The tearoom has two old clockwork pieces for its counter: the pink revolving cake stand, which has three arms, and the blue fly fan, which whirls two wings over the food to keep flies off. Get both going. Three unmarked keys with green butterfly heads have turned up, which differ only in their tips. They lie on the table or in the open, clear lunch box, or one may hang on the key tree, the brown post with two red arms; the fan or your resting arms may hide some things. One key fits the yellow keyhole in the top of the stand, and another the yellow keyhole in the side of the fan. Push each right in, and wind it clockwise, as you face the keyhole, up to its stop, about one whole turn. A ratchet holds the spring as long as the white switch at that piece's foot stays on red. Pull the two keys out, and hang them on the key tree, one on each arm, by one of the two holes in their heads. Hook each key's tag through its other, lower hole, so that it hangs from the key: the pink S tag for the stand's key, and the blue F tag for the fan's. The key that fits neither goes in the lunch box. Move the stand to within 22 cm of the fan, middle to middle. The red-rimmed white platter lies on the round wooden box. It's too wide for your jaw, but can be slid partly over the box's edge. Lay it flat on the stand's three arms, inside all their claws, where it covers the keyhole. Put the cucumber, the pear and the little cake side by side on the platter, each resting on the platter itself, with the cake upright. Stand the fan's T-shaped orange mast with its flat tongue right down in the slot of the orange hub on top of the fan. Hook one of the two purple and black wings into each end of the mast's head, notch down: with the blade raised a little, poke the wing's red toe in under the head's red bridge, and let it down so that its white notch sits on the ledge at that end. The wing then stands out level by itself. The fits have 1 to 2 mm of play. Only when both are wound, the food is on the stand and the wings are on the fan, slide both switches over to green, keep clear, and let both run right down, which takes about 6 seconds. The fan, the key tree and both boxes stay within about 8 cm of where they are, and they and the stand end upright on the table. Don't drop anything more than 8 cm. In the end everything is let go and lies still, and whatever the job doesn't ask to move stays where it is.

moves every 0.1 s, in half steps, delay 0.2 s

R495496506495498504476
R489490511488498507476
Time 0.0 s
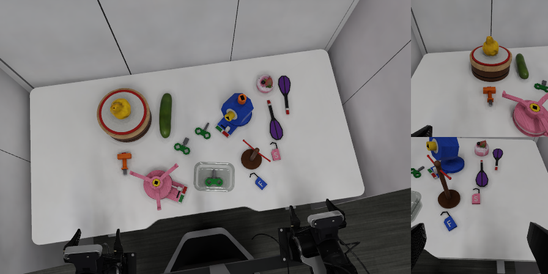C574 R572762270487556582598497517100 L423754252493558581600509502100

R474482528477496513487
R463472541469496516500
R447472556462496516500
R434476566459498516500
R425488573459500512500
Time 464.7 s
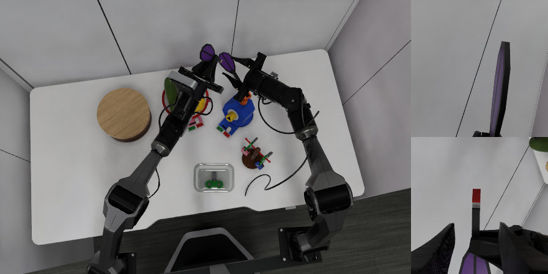C574 R512731367429534561458549424060 L504724371548478585582476448010

R570508499574462413500 L518506491503502513491
R580512496582454399500 L536512485508506527491
R585516493584448393500 L571522461519512551491
R588520490583446388500 L599526439529516571491
R590522486580442388500 L621532415541522587491
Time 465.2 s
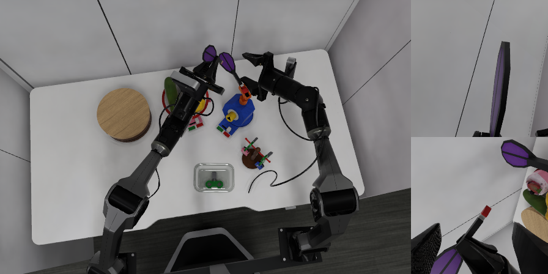C574 R526732366434543562515588455069 L508726370552481583583487445010

R592522485578438388500 L629534401550526595491
R594524481572434387500 L619546401553526593491
R594524478568432388500 L608558407554524590491
R589524477560434394500 L583566424544520574491
R583520477554438403500 L565570440536516563491
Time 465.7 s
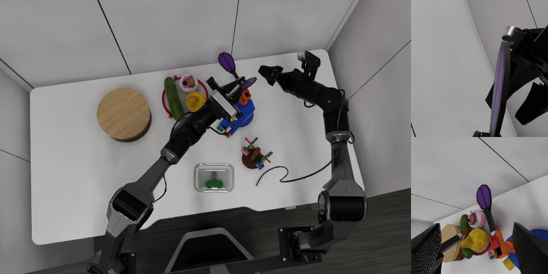C574 R545737362444556561580557520069 L531735352574497567558553438010

R570516479542446420500 L542560460523512543491
R561514481533454432500 L529552472516508531491
R545512486522466450500 L516544485508504517491
R533508490516476462500 L509542495502502509491
R519506495509486478500 L507532500
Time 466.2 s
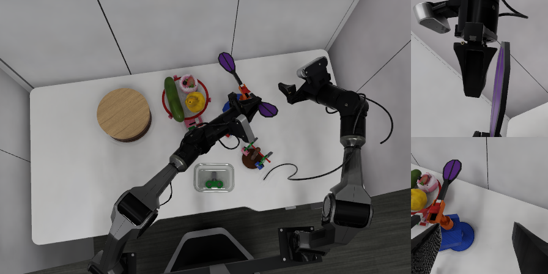C574 R560740358454565560580501561069 L540745343579509560531579447010

R512504499503494488500 L507520500
R507504500501498494500 L506512498
R506502501 L506506498
R505502504 L505506496
R504502502 L505506496
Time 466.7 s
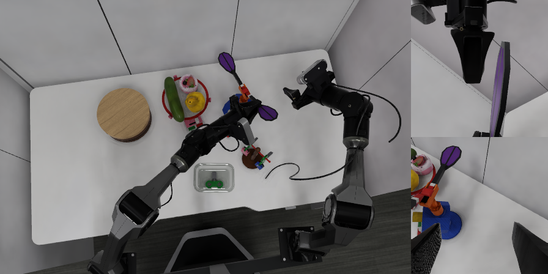C574 R562741357455567560575492565069 L540748343579511560529580447010

R504500502 L506506498
R504500502 L506504498
R504502502 L506502498
R504500502 L506502498
R504500502 L506502498
R504500502 L506504498
R504502502 L506502498
R504502502 L506502498
R504500502 L506502498
R504500502 L508504497
R504500502 L512504496
R504500502 L510506497
R504500502 L508510497
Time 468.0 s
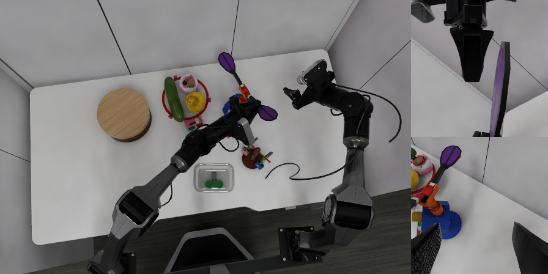C574 R562741357455567560575492565069 L540749343579512560529579446010

R502500503 L506506498
L506502498
L506504495
L506504495
L506504495
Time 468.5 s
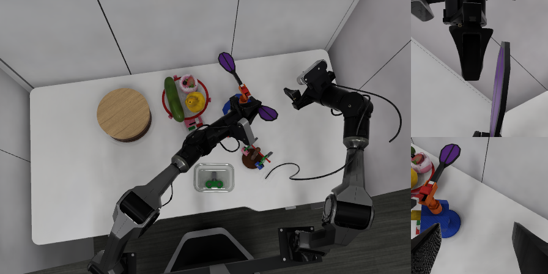C574 R562741357456567559575492565069 L540750343579512561529579446010

L506504495
L506504495
L506504495
L506504495
L506504495
L506504495
L506504495
L506504495
L506504495
L506504495
L508508497
L508510497499502498491
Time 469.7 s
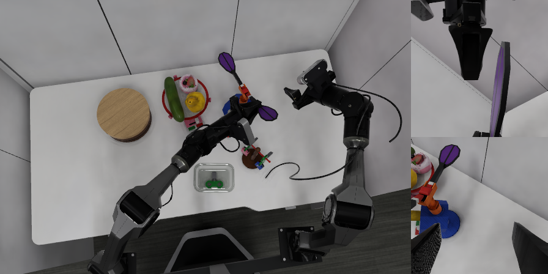C574 R562740357456567560575491565069 L540750343579511560530579446010

L504514499
L500512500
L500512500
L498512501
L500508503
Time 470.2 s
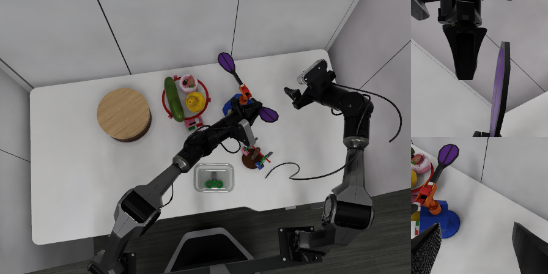C574 R562741357456567560575491565069 L541752342580511560530578446010

L500506503
L498506504
L497506502
L497506502
L498506504
L498506504
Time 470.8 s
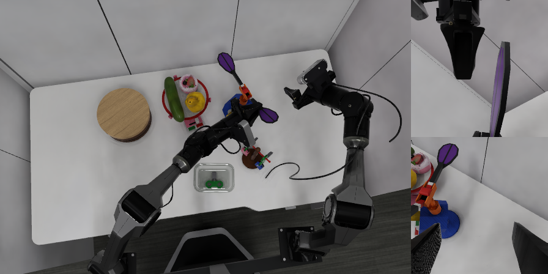C574 R562741357456567560575491565069 L541752342580511559530579446010

L498506504
L498506504
L498506504
L498506504
L497504502
L498504501
L498504501
L497504502
L498506507500498503491
L497508510502498506491
L495510514505496506491
L495512516506496508491
L493514518506494511491
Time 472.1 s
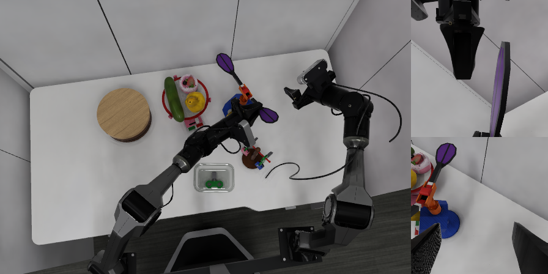C574 R562741357456567560575491565069 L542752342580510559529579447010

L492514516506494511491
L491514515505494509491
L493514510506496508491
L493514510505496506491
L495514509505496506491
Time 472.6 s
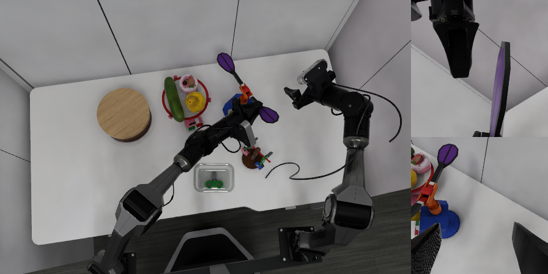C574 R562741357456567560575491565069 L542753344579510560526583451010

L493512508504496505491
L495512506504496505491
L495512504504496505491
L497514502505498506491
L497512502505498506491
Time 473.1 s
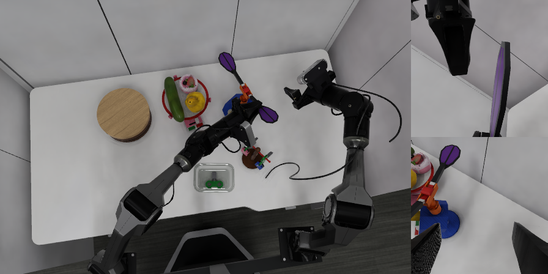C574 R562741357456567560575491565069 L541755345578510562525585455010

L498510501505500506491
L499510498504500505491
L499506498505500504491
L499504498506500505491
L499504498506500505491
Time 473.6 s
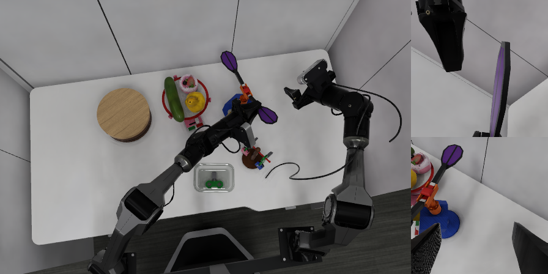C574 R562741357456567560575491565069 L541756345578510562523587457010

L499504498505500504491
L499506498505498504491
L499504498
L499504498
hold
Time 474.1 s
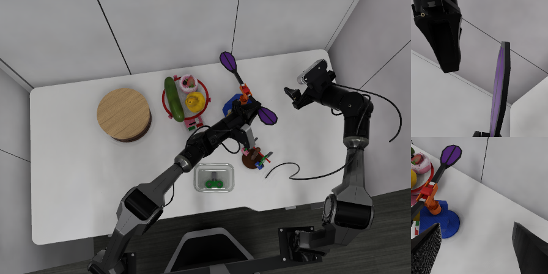C574 R562741357456567560575491565069 L541757345577509563522589460010

hold
hold
hold
L499506498506502505491
L499510496512504509491
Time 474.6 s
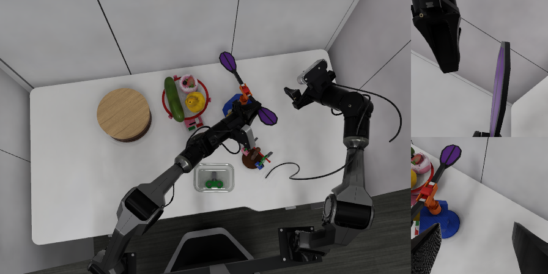C574 R562741357456567560575491565069 L541757344577509563521589461010

L498512494517506512491
L498512494518506514491
L498512497521506514491
L498512497521506514491
L499510498520504513491
